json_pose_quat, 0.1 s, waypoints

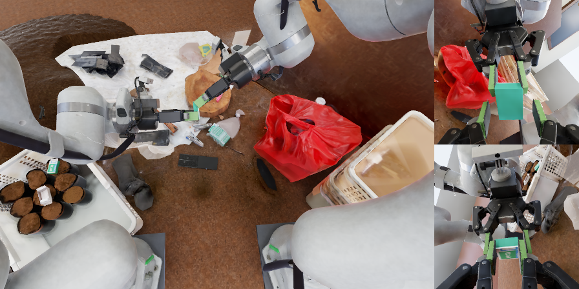R 416 15 369, -47 84 -27, 50 0 -87, 33. L 387 26 352, 1 -100 0, -57 0 82, 62. Camera 69 15 883, 38 -7 -92, -8 -100 5
{"right": {"position": [0.416, 0.015, 0.369], "rotation": [0.603, -0.707, -0.369, 0.016], "gripper": 0.033}, "left": {"position": [0.387, 0.026, 0.352], "rotation": [0.674, 0.676, -0.209, 0.214], "gripper": 0.062}}

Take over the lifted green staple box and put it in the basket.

{"right": {"position": [0.416, 0.016, 0.369], "rotation": [0.602, -0.707, -0.370, 0.019], "gripper": 0.000}, "left": {"rotation": [0.676, 0.674, -0.208, 0.213], "gripper": 0.022}}
